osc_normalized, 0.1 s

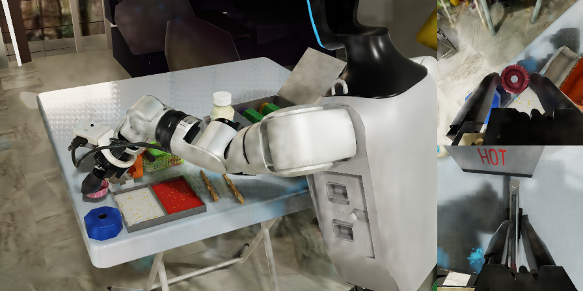R 195 -298 16, 60 -19 -78, -28 -96 1, 21. L 435 153 52, 56 22 -80, 36 -93 0, 48. Camera -261 594 571, 58 -66 -48, -75 -66 0

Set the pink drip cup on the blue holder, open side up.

[0.010, 0.010, 0.042, 0.002, -0.001, 0.095, 1.00, -0.049, 0.026, -0.009, 0.000, 0.000, 0.000, 0.00]
